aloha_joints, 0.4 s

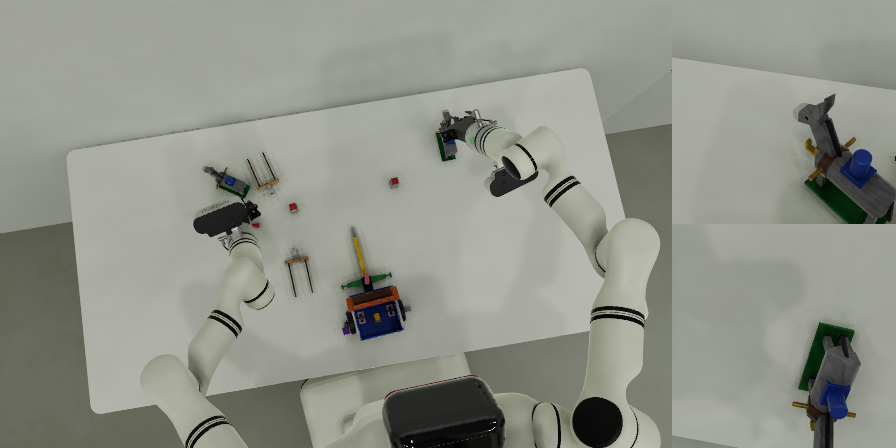R joints 63 82 -137 -46 79 46 -170, 570 -248 130, 49 10 -87, -20 98 1, 24. L joints -46 -92 140 69 -22 -51 -76, 524 238 73, 63 8 -77, 12 -99 -1, 22. Camera 222 81 1385, 16 -3 -99, -25 -97 -1
[-0.805, -1.606, 2.440, 1.210, -0.391, -0.884, -1.333, 0.37, 1.108, 1.425, -2.385, -0.808, 1.377, 0.807, -2.970, 0.40]

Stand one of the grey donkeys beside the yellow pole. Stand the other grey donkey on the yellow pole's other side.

[-0.915, -1.636, 2.383, 0.981, -0.531, -0.788, -1.168, 0.38, 1.012, 1.431, -2.428, -0.900, 1.297, 0.728, -2.892, 0.41]
